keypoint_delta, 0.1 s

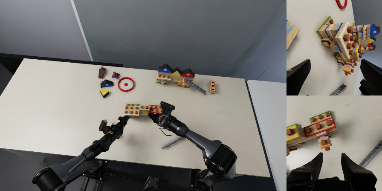R 127 900 375, 6 92 40, 90 12 -41, 38. L -88 933 364, 45 53 72, 39 -84 38, 97. Camera 1056, 2 86 51, 100 -3 0

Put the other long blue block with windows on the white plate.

R526509487508504494490506485 L485495498486517504508504483
